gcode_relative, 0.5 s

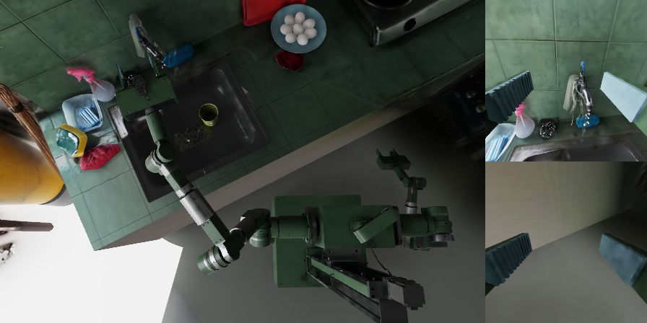R 506 -408 -576, 75 0 -66, 0 -100 0, 86. L 549 749 352, 94 35 1, 35 -94 0, 86. Base. Head 31 6. Camera 91 445 1131, 21 0 -98, -1 -100 0

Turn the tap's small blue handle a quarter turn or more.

T2 G91 G1 X15.5 Y5.6 Z1.0
